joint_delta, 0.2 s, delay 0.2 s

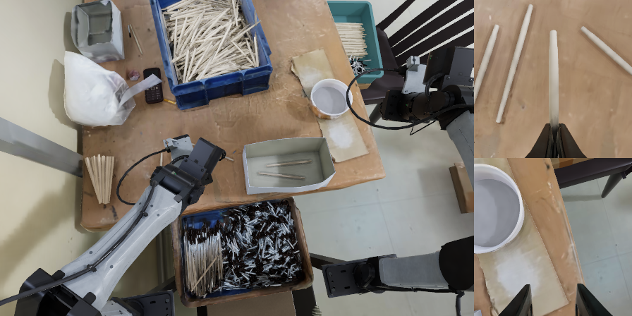R joints -15 98 86 -51 0 0, 406 -418 167, 44 -11 -89, -26 -97 -1, 31. L joints -39 104 74 -45 -22 -47, 340 120 77, 42 14 -89, 21 -98 -5, 6. Camera 150 12 760, 29 -4 -96, -15 -99 0

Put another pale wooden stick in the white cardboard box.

R500500500500500500501 L448498624433508544494
